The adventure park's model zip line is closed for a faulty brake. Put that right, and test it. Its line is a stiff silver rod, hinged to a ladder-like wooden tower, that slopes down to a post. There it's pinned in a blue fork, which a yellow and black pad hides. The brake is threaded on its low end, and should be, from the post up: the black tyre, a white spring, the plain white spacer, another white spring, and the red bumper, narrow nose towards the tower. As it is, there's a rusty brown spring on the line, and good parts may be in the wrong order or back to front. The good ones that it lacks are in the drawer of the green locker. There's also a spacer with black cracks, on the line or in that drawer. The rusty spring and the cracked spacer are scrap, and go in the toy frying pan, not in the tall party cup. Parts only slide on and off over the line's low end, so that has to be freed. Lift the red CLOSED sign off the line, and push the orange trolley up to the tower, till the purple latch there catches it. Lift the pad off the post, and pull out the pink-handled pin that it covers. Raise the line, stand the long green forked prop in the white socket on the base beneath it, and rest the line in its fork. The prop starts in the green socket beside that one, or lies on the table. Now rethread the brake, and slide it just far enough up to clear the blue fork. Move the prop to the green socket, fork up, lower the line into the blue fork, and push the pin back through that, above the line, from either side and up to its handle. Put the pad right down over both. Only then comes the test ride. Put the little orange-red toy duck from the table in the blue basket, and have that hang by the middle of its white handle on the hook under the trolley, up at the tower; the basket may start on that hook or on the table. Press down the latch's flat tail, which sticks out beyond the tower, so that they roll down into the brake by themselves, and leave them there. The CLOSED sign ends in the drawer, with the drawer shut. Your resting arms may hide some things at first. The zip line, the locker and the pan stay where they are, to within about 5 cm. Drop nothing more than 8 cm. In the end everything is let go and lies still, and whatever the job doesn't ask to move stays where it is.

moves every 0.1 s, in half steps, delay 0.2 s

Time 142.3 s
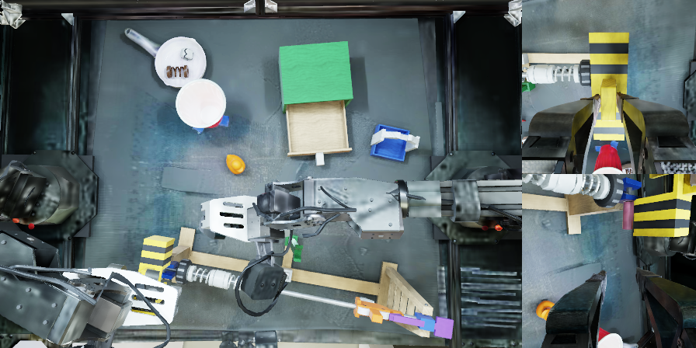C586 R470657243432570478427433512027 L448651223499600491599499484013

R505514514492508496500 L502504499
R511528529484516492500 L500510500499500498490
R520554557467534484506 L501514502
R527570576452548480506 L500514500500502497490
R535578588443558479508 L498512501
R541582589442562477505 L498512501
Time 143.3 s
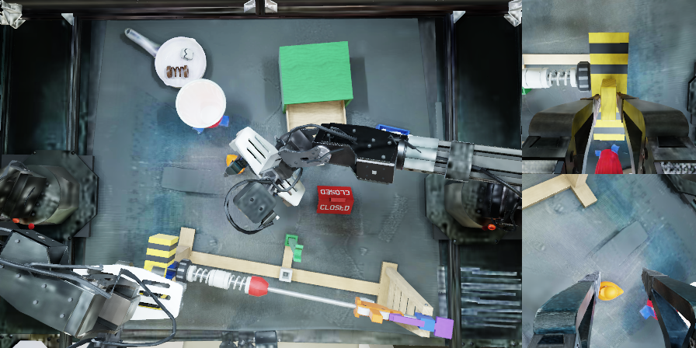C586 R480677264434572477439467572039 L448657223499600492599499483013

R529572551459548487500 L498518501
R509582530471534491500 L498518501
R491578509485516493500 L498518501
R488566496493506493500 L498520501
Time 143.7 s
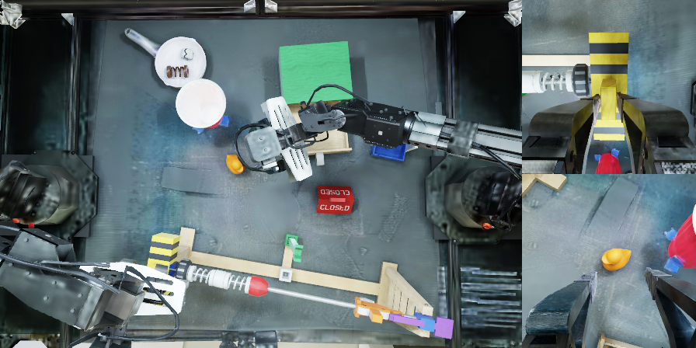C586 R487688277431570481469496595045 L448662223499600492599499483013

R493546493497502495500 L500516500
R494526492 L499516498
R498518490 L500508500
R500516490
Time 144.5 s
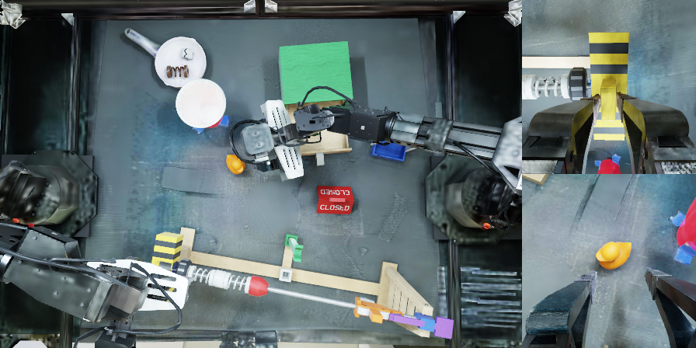C586 R486696277432571481473500596045 L448666223500600491599498483013

hold
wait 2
R498498497500506493500 L498500501497500500518
R495498493500516486500 L498500501497500500518
R489492491501524480500 L500498500499500498514
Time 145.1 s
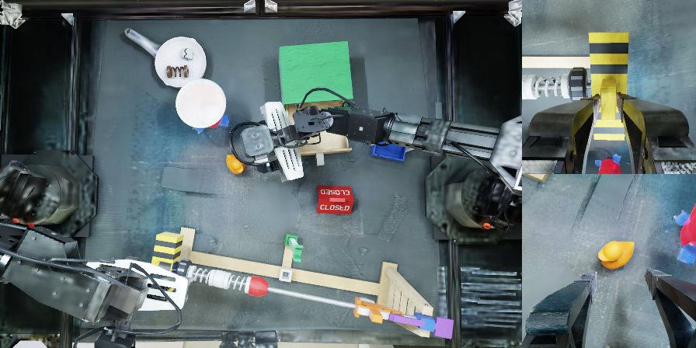C586 R486697277433572481473500596045 L448666223501600491598498483014

R485488489504526478500 L503496500
R483486490507526478500 L503472500
R484488494509528479500 L501452502
R485492496510530483500 L503434515497478495500
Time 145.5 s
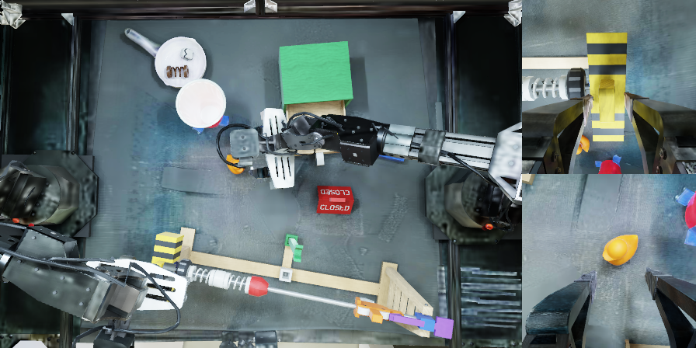C586 R485697274443582491493506600045 L448666223500600491598498482029

R485490496511532488500 L504430527496456491500
R485492496511534495500 L505448548492428486500
R486496498513534501500 L504470561492410481500
R484496499514532510500 L499490572488400479500
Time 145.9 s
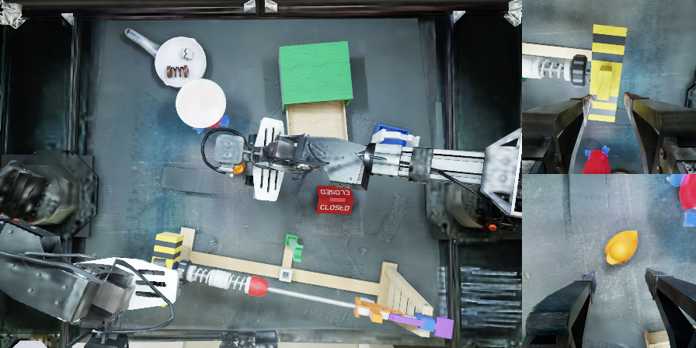C586 R485698272452587505516504599045 L447656227506599490600495505029

R484500499513532515500 L495502572483398480500
R489506498514530520500 L492506572481398479500
R493512497512528521500 L491510570478398479500
R490512497513524522500 L489510564476402480500
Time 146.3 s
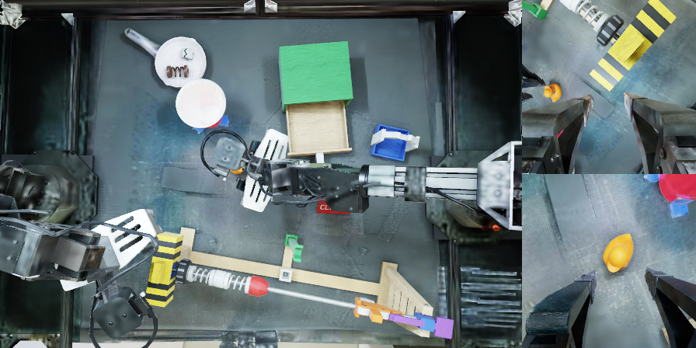C586 R483698272449584522540500592045 L446655239525596490576487564029

R490516500512522521500 L489514561475408481500
R486520505510512515500 L490514549478426483500
R481524511510504507500 L494512541480438485500
R479524515507500503500 L498512528486458490500
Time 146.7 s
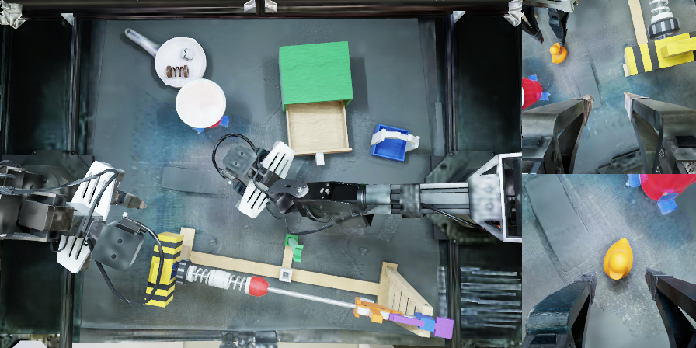C586 R482701271445576533554502584045 L443655248540591493533493594029

R479520515 L499510520491470494500
R481504511 L501510512496484498500
R487496509 L505508507500494500500
R491490511 L505506504
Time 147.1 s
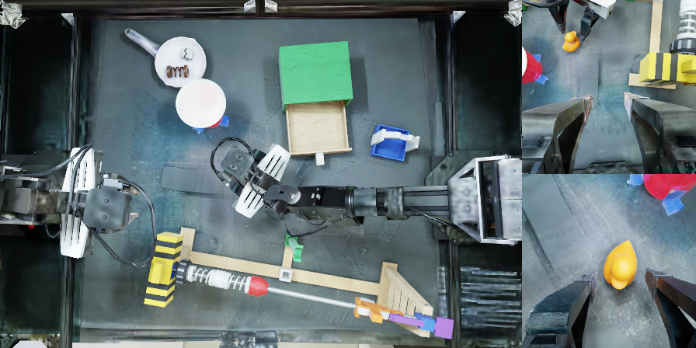C586 R480706272445575536555500584045 L441656253547588496508500600029

R493490510 L505506504
R491490509 L505506504
R493490510 L505506504
R494492509 L505506504
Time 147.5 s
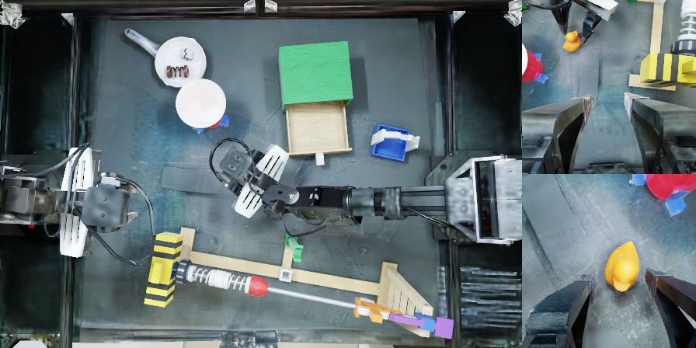C586 R479707272444575536554500584045 L441656253548588496507501600029

R497496507 L504506502
R497496502 L503502500
hold
hold
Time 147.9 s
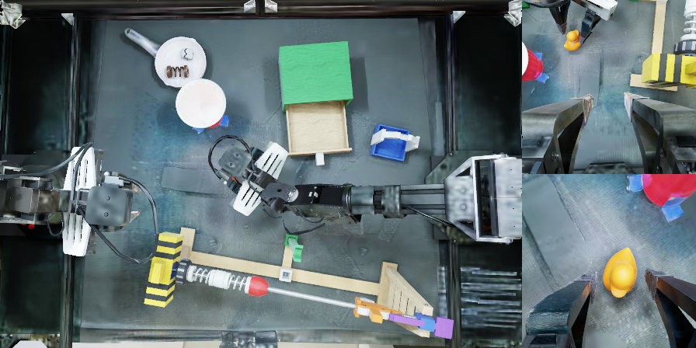C586 R478706273444574537555500584045 L441657253547588497506500600029

hold
hold
R502500499500500500460
R502500499500500500460
R502500499500500500469
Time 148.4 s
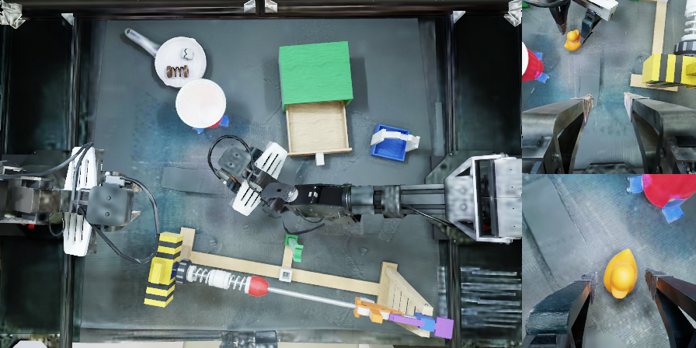C586 R478706274444574537555500584032 L441657253547588497506500600029

R502500499500500500479
R500498500500500500479
R500498500500500500479
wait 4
R510478503
R517454510
R536424516498504501490
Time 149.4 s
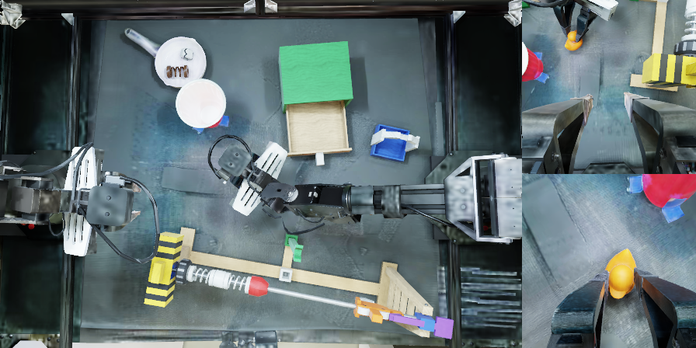C586 R478706273444574536555500584022 L441657253547588497506500600029

R552406522498508501490
R587418522494524499490
R616442519492538496490
R638468512494550495490
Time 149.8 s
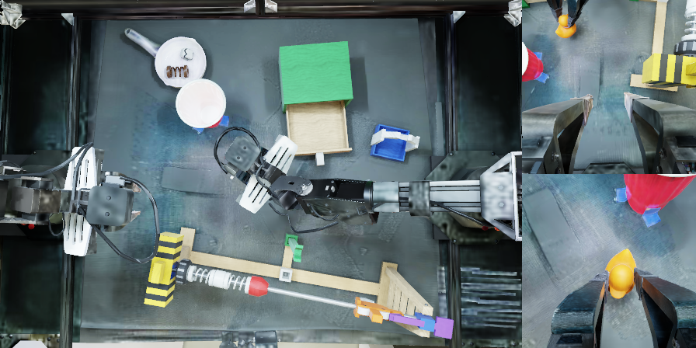C586 R486692276446575538558501581022 L441657253547588497506500600029

R649484507494556495490
R647498494497558495490
R645504493499558496490
R640514490503560493490
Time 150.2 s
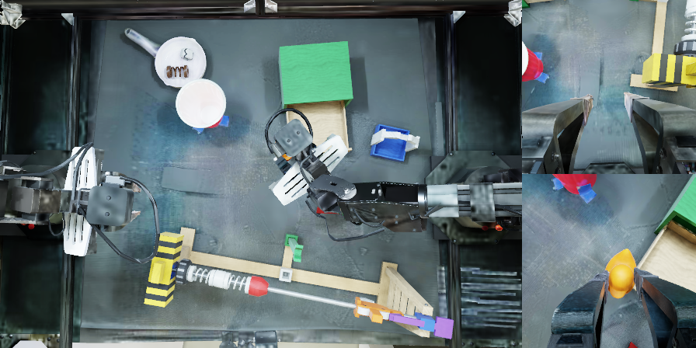C586 R511687278463578551583503556022 L441657253547588497506500600029

R634518486505562494490
R629526482506564491490
R624528481506564491490
R620530479511562492490
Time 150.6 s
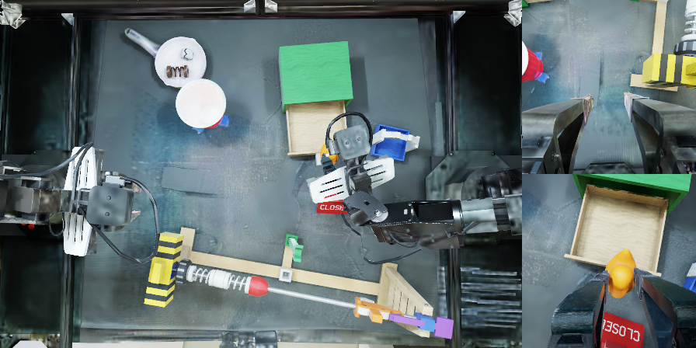C586 R533689276486578561598502519022 L441657253547588497506500600029

R618532480516564491490
R610532479519556492490
R602532482520552491490
R578526486517536490490
